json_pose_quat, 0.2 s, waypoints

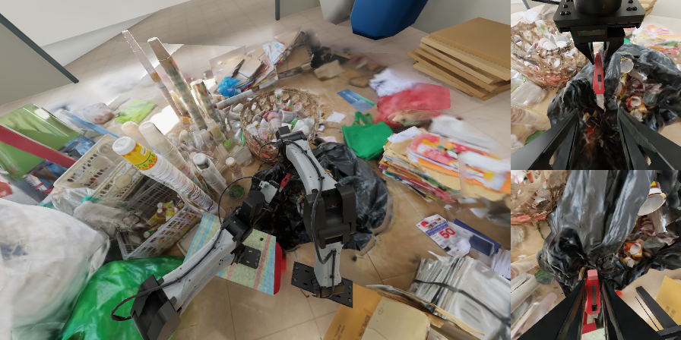R 393 19 351, 13 -7 -99, -34 -94 2, 24. L 270 69 361, 81 -29 -51, -34 -94 0, 55. Camera 56 0 966, 43 26 -87, 29 -95 -14
{"right": {"position": [0.393, 0.019, 0.351], "rotation": [0.024, 0.983, -0.170, 0.071], "gripper": 0.024}, "left": {"position": [0.270, 0.069, 0.361], "rotation": [0.087, 0.857, -0.149, 0.486], "gripper": 0.055}}

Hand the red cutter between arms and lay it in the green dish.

{"right": {"position": [0.392, 0.021, 0.352], "rotation": [0.022, 0.983, -0.168, 0.072], "gripper": 0.010}, "left": {"gripper": 0.056}}
